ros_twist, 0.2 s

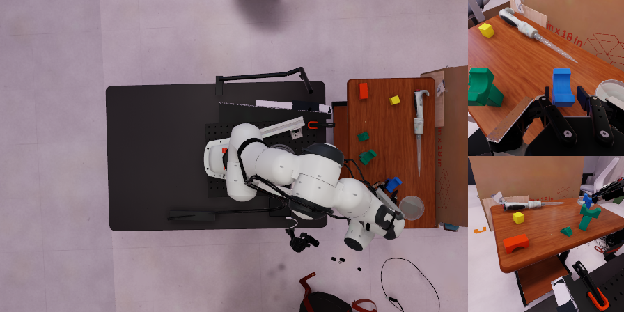R 561 -97 82, 55 53 -64, 69 -72 0, 49. Camera 9 69 2018, -3 -3 -100, 100 2 -3

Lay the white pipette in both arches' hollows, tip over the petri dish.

twist: {linear: {x: -0.002, y: 0.006, z: 0.013}, angular: {x: -0.01, y: -0.01, z: 0.01}}
gripper: {position: 0.055}
